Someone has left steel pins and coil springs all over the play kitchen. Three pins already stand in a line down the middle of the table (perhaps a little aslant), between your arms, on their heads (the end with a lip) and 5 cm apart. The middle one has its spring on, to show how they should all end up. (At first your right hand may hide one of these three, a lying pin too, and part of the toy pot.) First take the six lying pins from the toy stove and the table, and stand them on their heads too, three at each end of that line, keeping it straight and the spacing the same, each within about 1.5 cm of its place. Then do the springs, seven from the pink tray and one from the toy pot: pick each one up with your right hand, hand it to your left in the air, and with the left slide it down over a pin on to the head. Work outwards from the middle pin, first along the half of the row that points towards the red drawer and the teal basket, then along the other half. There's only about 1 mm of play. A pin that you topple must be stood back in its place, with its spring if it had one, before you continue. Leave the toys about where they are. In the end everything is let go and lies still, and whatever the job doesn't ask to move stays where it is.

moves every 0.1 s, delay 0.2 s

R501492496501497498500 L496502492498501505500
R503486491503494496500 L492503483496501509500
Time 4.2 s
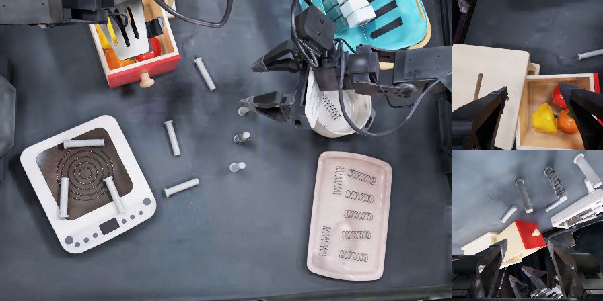C576 R540654291423564506467470410060 L505644319548577543535528411060

R510475485505489496493 L490504473493502514495
R516465481506486496493 L492501466491503516495
R524469478505486496491 L492501467492503516494
R531477478504488496495 L492502470492503515500
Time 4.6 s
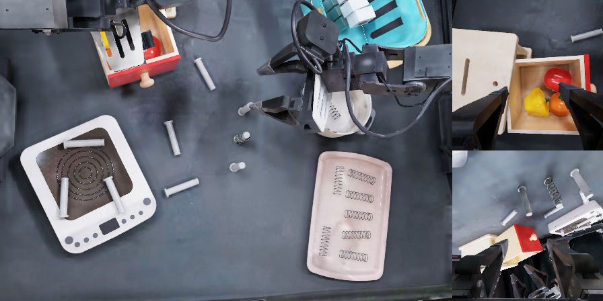C576 R545651288429570502476477406054 L500646311535586536530526408056

R535485479504488496500 L493501473493503514500
R536487481504489496495 L493501475493502513500
R538490482504489495495 L494500474494502512500
R538491482504489495500 L493501474494502513500
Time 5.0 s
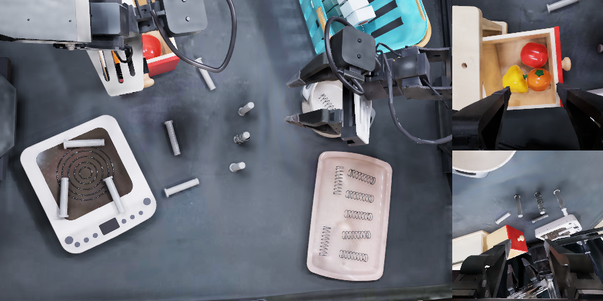C576 R557645282433574495488483402048 L496648301519595526524521405053

R527493487503492497500 L497500481496502509500
R527494486503492497495 L496501482495502509493
R532494485503491496495 L495500479494502510493
R537493482504489495500 L494501476494503512500
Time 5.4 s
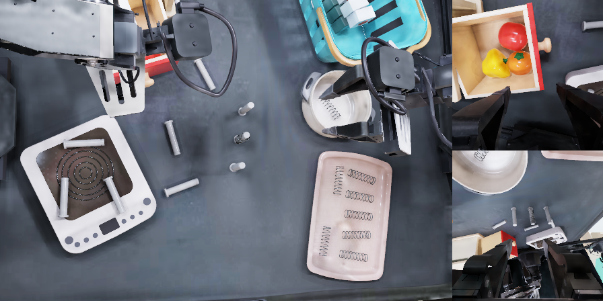C576 R569643278437577492498488401043 L493649294507598519520517404050

R527495487503492496500 L497499482496503508500
R527496487503492496495 L496500481496502508500
R532496486503491495495 L495500478495502510500
R537494483504489495500 L493501475494503512500
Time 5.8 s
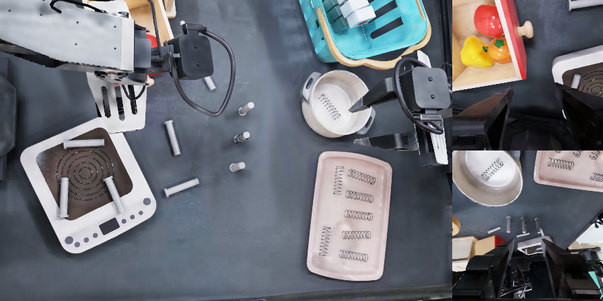C576 R580641274442581489507492401039 L490650288495599512516513402046

R527496488503492496500 L496500482495502509500
R527497488503492496495 L496501482495502509493
R530496487504491495495 L495502479495502510493
R532496485504490495500 L494502477495503510500
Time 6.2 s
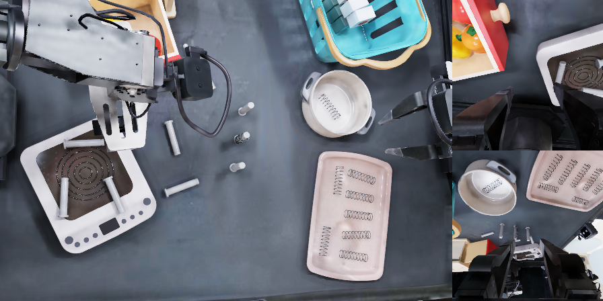C576 R591639270447584486518495402035 L488652281482598505514508401043

R524498488502493496500 L496501482496502508500
R520499491502495496500 L497502486496502507500
R518499493502496496500 L498504487496502506500
R517499492502495496500 L498505488497502505500
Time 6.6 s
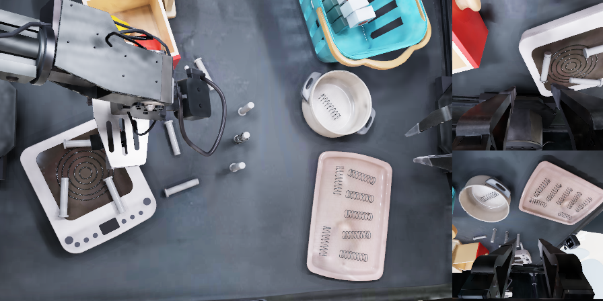C576 R601637267452586485527498404032 L485653275471596500512503401040

R514500493502496497500 L499504490498502504500
R510500494501497498500 L499503491498502503500
R506501496 L501503493
R502502498 L502505495
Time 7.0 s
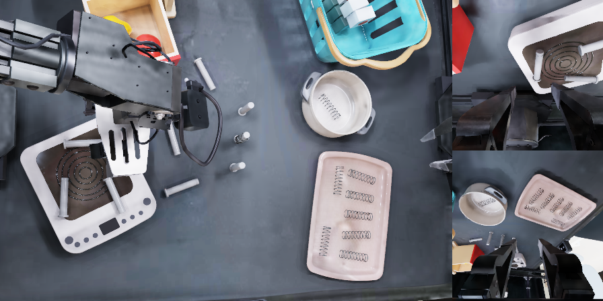C576 R606636265455588484532499405032 L484656272466594497511501401040

R500502499 L501507496499501501500
R500502499 L500508496
R500502499 L498507496
R500502499 L498504497
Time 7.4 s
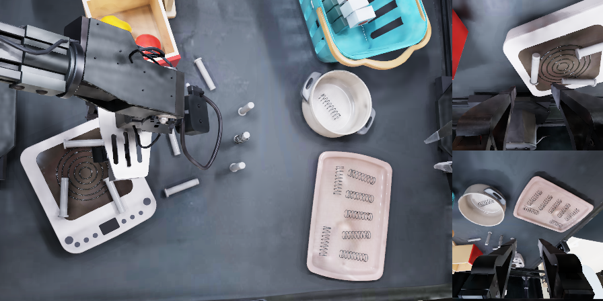C576 R606636264455588484532499405032 L485658271465594496511500401040

R500502498 L497502498
L497501498
L497501498
L497501498
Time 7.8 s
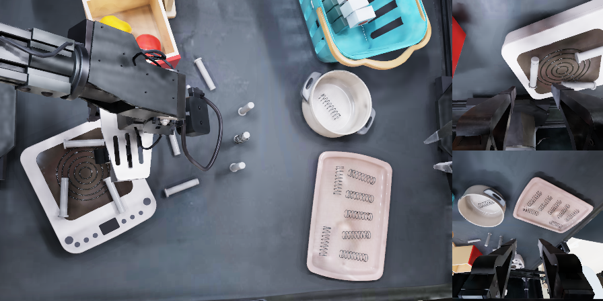C576 R607636264456588484532499405032 L485659271465594496511500401040

L498500498
hold
hold
hold
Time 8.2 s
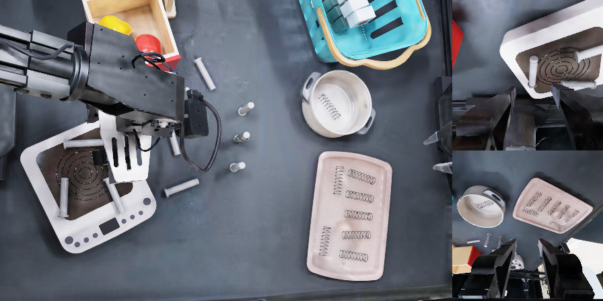C576 R607637264456588484532499405032 L485659270465594496510499401040

hold
L498504499500501501500
L496508499
L496514499500502500500
L497518498
L498518499
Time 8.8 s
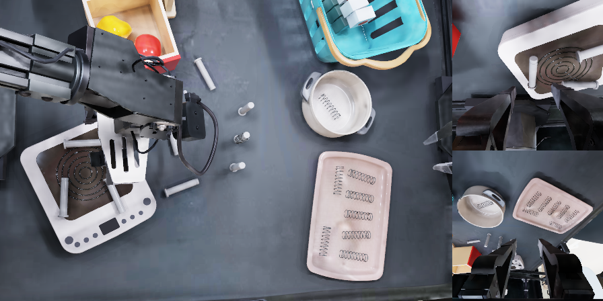C576 R607637264456588484532499405032 L483661270464593496509499400040

L499517500
L499514501
L499511500
L499507501
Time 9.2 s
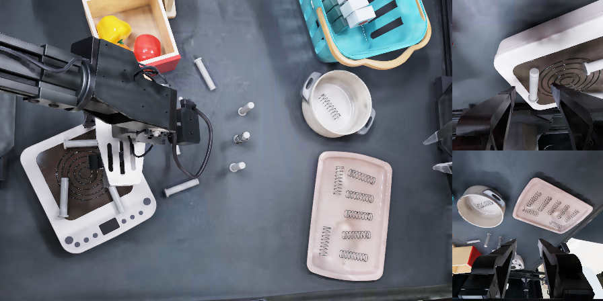C576 R607637264456588484532499405032 L483667270464593497508500400040

L500504500
L500503500
L500503500
L500502500500500500461
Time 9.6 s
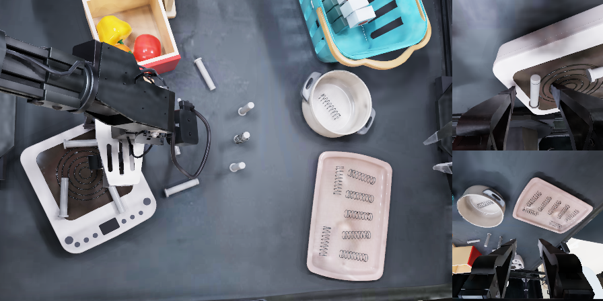C576 R607637264456588484532499405032 L483668270464593497508500400039

L500502500500500500461
L499500500500500500475
L500500500500500500491
L500500500500500500491
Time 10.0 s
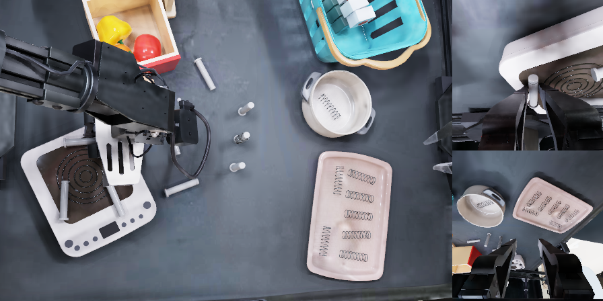C576 R606636264456588484532499405032 L483668270464593497507500400010

L500500500500500500491
L501490499499500494491
L501481499498500489491
L507471496497502483491
L510468493497503481491
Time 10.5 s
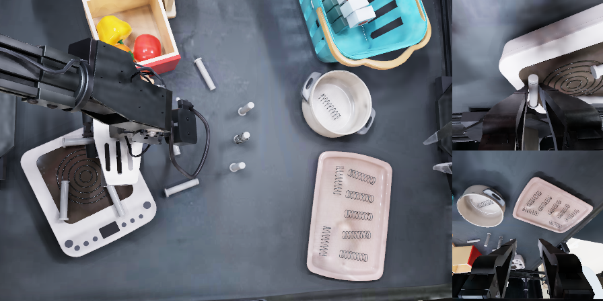C576 R606636264456588484532499405032 L482666270468595496507499400010

L516471487497505482491
L520476483497507484491
L523482480498508486491
L529482479497507485491
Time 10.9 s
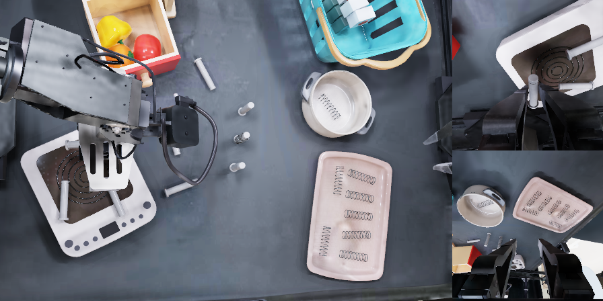C576 R606636264456588484532499405032 L486656266487599495501495400010

L531485477497507484491
L533487477496507483491
L534490475496507481491
L534492475495507479491
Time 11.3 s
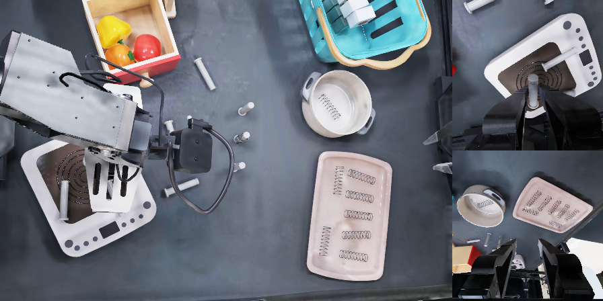C576 R606636264456588484532499405032 L494653259502600493491494401010

L534493475494507477491
L532494475494507477491
L531496476494507477491
L530496476494507477491
